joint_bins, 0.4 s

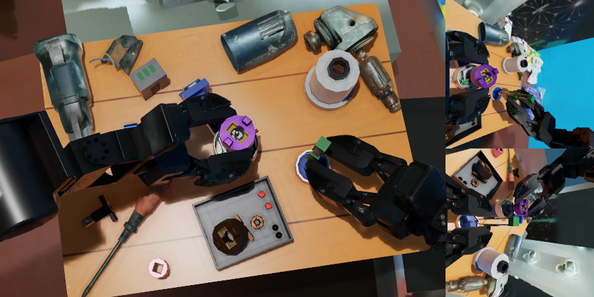R joints 3 -58 36 -116 -32 10 12, 365 -102 108, 48 72 -50, 84 -54 1, 19. L joints -41 56 -76 -113 45 16 -8, 390 19 122, 34 -76 -55, -92 -40 -1, 50. Camera 192 28 1016, 19 1 -98, 7 -100 0

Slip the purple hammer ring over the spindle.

128 128 128 128 128 128 128 19 130 126 127 133 126 125 127 113
